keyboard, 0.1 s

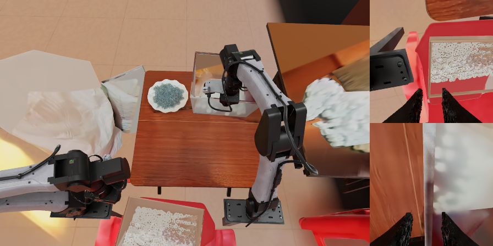R 179 703 490, 1 99 11, 10 -11 99, 34. L -213 732 126, 13 99 -11, 98 -14 -14, 25. Camera 836, 2 88 48, 100 -2 0

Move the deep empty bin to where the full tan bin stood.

R> f2
